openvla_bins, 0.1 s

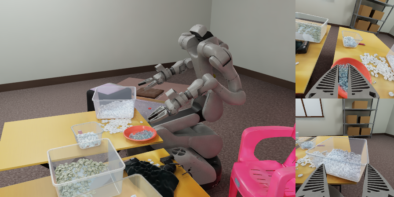R -40 -85 2158, -87 46 -17, -34 -32 88, 119. L 21 121 1690, -83 56 2, -32 -51 80, 28. Camera 822, 0 -94 -34

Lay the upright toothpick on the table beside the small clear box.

128 128 128 128 128 128 253 123 132 128 124 134 126 60
